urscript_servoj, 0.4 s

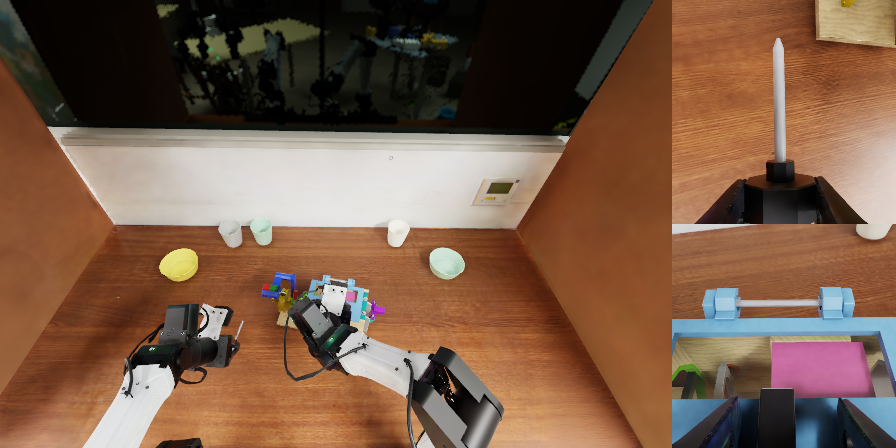R joints 47 92 52 -8 48 40, 351 -57 145, 84 -18 -52, -21 -98 0, 43. L joints 3 60 36 -39 20 6, 246 207 113, 44 -32 -84, -18 -95 26, 30. Camera -57 -32 886, 69 -3 -73, -1 -100 3
servoj([0.8173, 1.6105, 0.9025, -0.1448, 0.8344, 0.6918]) # right
rq_move(140) # right
servoj([0.0583, 1.0543, 0.6370, -0.6786, 0.3427, 0.1071]) # left
rq_move(174) # left

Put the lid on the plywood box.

servoj([0.8356, 1.5794, 0.9153, -0.1735, 0.8443, 0.7061]) # right
rq_move(138) # right
servoj([-0.0129, 1.0383, 0.6220, -0.6578, 0.3029, 0.0465]) # left
rq_move(189) # left
